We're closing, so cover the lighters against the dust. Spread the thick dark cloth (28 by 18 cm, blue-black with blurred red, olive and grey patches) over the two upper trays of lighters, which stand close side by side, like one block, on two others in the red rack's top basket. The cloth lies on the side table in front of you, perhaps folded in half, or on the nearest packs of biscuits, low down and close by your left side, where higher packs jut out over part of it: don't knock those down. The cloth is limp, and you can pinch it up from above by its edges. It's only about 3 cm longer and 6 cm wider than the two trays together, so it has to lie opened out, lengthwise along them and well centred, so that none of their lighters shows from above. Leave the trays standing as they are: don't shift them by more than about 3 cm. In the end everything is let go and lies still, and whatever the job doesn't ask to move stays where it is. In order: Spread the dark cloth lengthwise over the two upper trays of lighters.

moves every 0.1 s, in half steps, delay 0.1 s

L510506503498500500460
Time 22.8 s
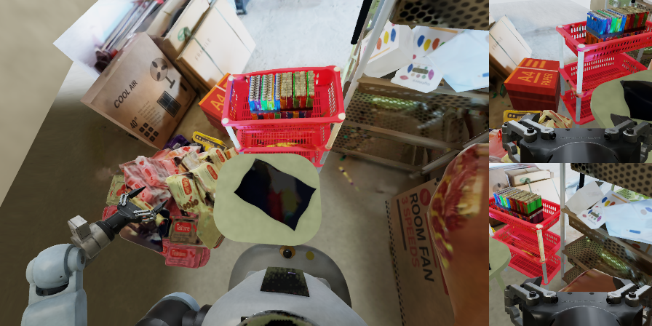C565 R644614276468559574591497542104e618605153 L395652296539557572587501451104e383619154

L521512507498500500460
L525510507498502498460e486460504
L525510507496502499466e482446504
L523518503494502501479
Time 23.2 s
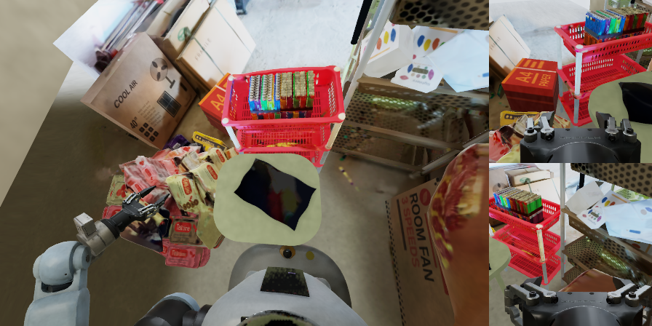C565 R644614276468559574591497542104e618605153 L398653298540558571587500452059e382616155

L527516506496502501489
L527516506496502501500e484462512
L529514508496502499500e482452515
L527518504494502501500
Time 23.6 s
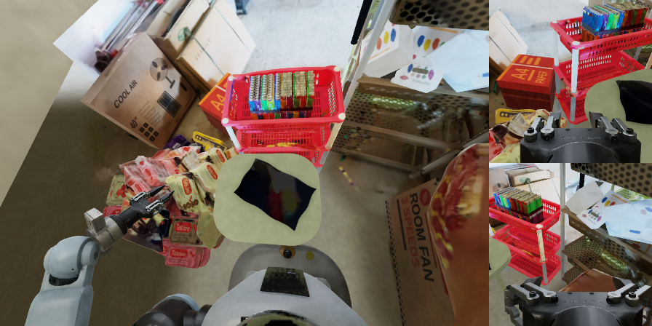C565 R644614276468559574591497542104e618605153 L403656300540560569587498451043e379609157

L527514506
L521510503498502498500e487468512
L521510503496502499500e484460516
L521516503494502501500
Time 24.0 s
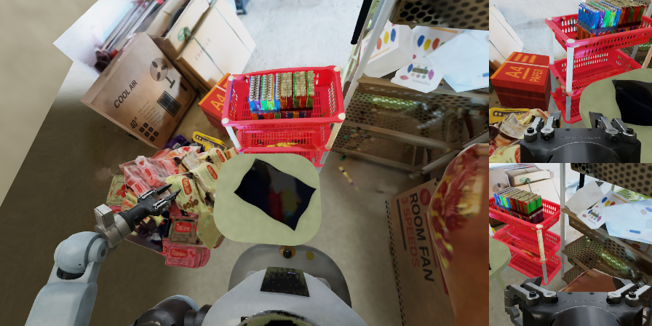C565 R644614276468559574591497542104e618605153 L407659301541561568587497450043e376604160

L527514506
L527516506496502499500e483474523
L529516506e481466527
L527516506494502501500
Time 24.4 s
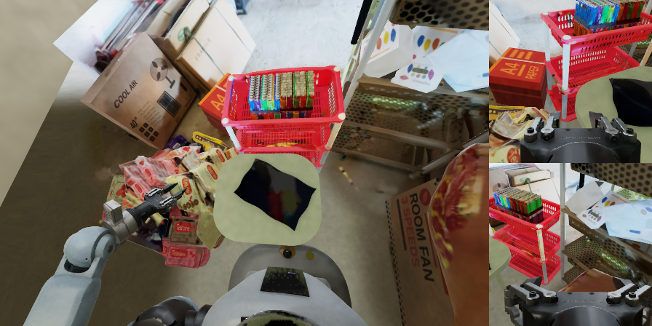C565 R644614276468559574591497542104e618605153 L412661303542562566586496450043e373600164

L527514506
L521510505
L523512503496502499500
L525512507e483486526
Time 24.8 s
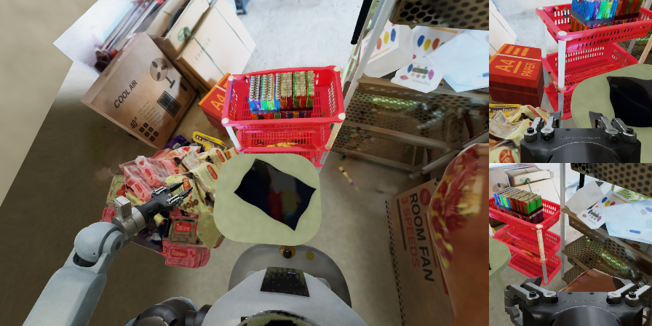C565 R644614276468559574591497542104e618605153 L416664304542564564586494449043e370597168

L527512508496502501500e484486528
L527514504
L527514506496502501500
L529516506
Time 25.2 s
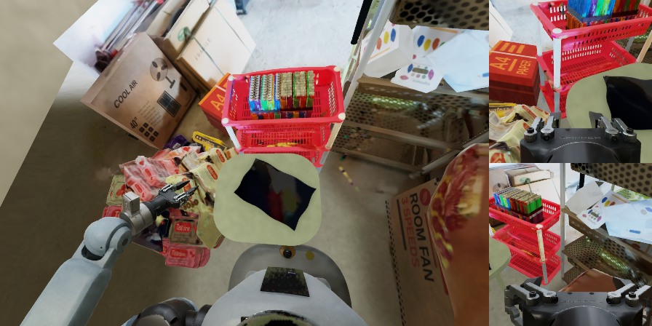C565 R644614276468559574591497542104e618605153 L421666306542566562586493449043e367596173

L529514506496502499500
L523510503
L519510505496502501500
L523514507
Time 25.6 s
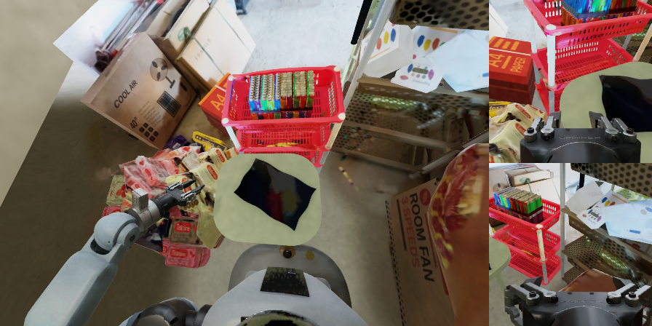C565 R644614276468559574591497542104e618605153 L425669307543567560585492448043e364597179

L527514508498502498500
L529514506
L527512508496500499500
L527512506
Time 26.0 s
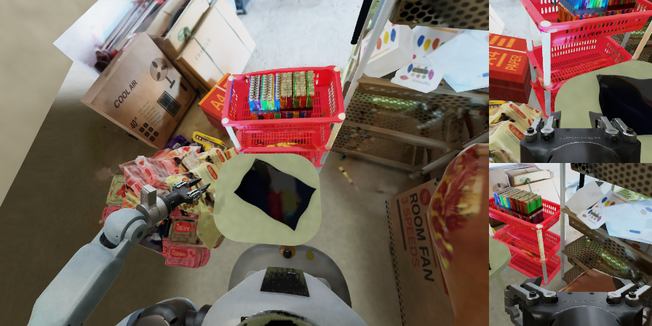C565 R644614276468559574591497542104e618605153 L430672309544568559585490448043e362598184

L527514506496502501500
L521512505
L521510505
L523512505498502500500
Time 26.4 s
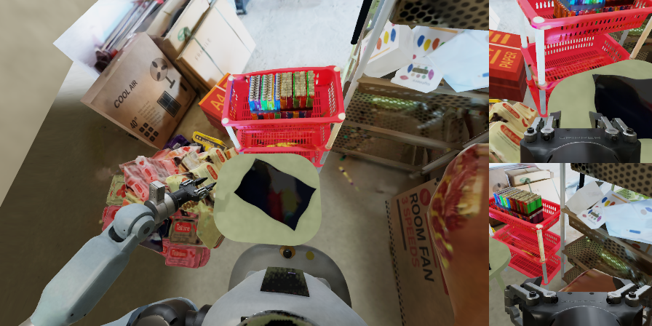C565 R644614276468559574591497542104e618605153 L435674310544570557585489448043e360598191

L527514506
L525516507496502499500
L525516507
L523516507
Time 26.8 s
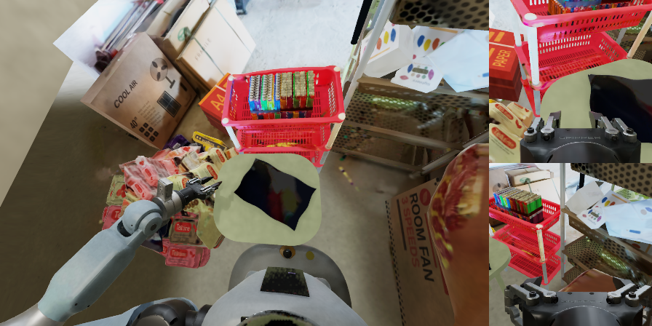C565 R644614276468559574591497542104e618605153 L440677312545571555584488447043e358599198

L525516507496500501500
L521512503
L519512505
L521514507498502498500
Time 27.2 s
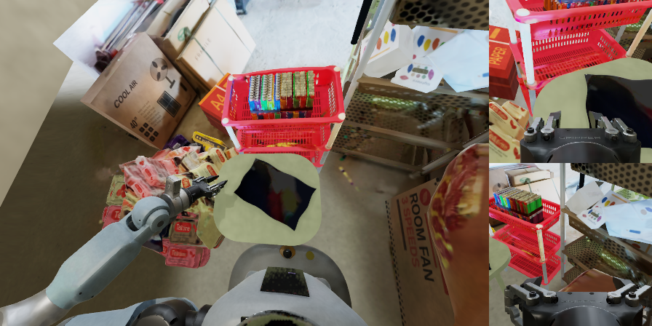C565 R644614276468559574591497542104e618605153 L444680313545572554584487447043e357599205

L525516505
L521518507496500501500
L523518507
L523516507496502501500
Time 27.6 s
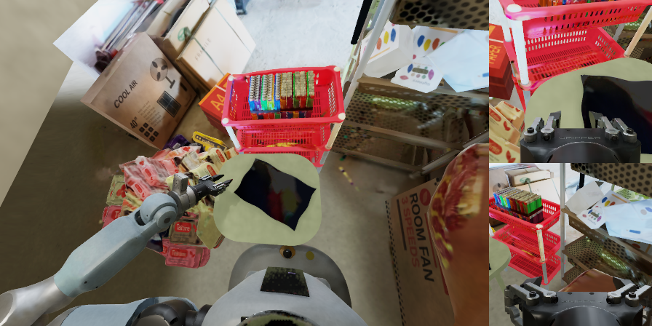C565 R644614276468559574591497542104e618605153 L449683315545572552584486447043e357600212

L519514505
L515514506
L510510503
L510508501
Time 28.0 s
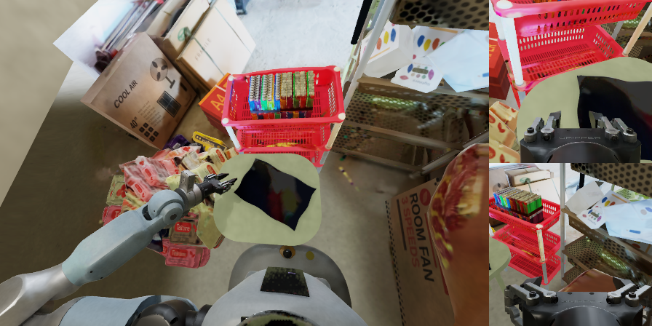C565 R644614276468559574591497542104e618605153 L453685316546573551583485447043e357601219

L510508503498500498500
L512510502
L511510505
L510510503498500500500
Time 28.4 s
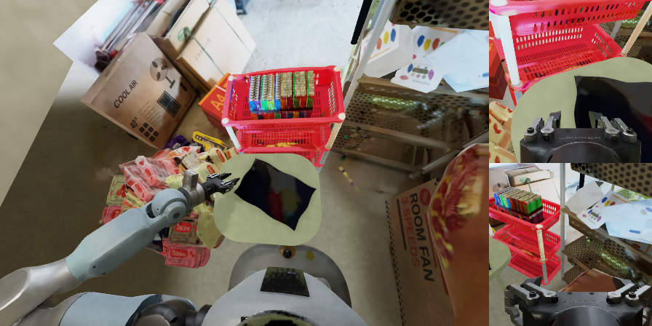C565 R644614276468559574591497542104e618605153 L455686317546573550583484446043e357601222

L510508503
L508508503
L508508503498500500500
L506508501
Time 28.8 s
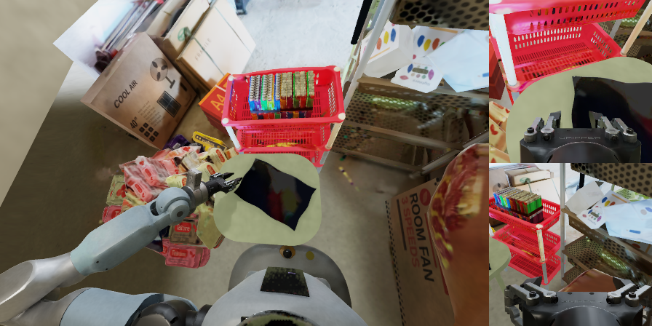C565 R644614276468559574591497542104e618605153 L458688318546574549583484447043e357601226

L506506501
L506506501
L508506503498500500500
L506508503
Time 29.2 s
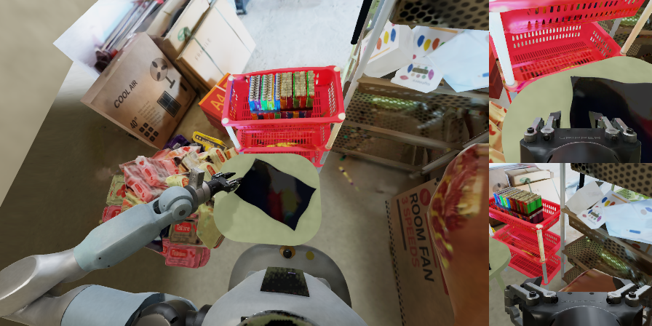C565 R644614276468559574591497542104e618605153 L459688318546574549583484447043e358602228

L506506503
L506506501498500500500
L508506501
L504506501
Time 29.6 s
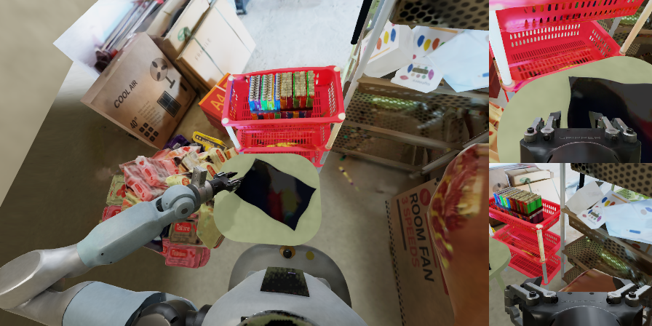C565 R644614276468559574591497542104e618605153 L461689319546575548583483447043e358602231

L502504502
hold
hold
hold
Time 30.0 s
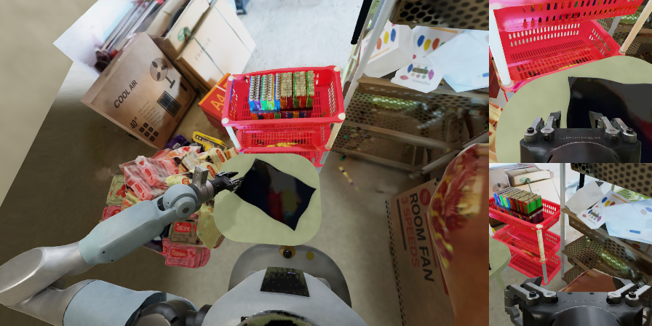C565 R644614276468559574591497542104e618605153 L461690319546575548583483447043e358602232

hold
L502510502
L505516505
L507518505
L505516505
L505514505
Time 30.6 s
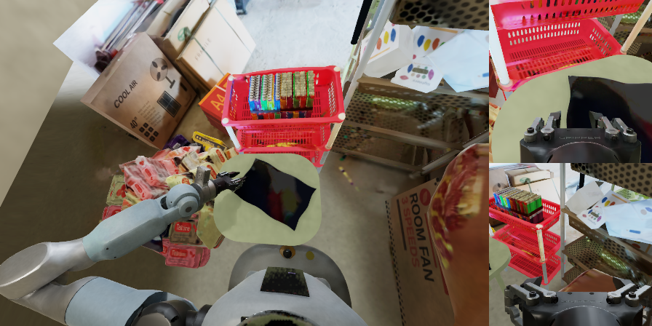C565 R644614276468559574591497542104e618605153 L463693320546575548583483447043e359603235

L505514505
L505512503e505492520
L503512504e504490518
L501508506498500500500
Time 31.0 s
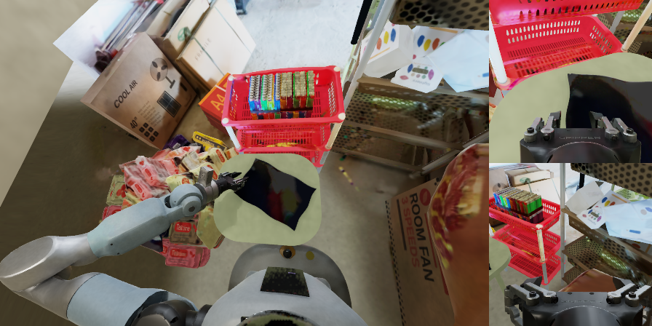C565 R644614276468559574591497542104e618605153 L464695320546575548583483447043e360603238

L503506506
L505506503
L505508503
L502510502
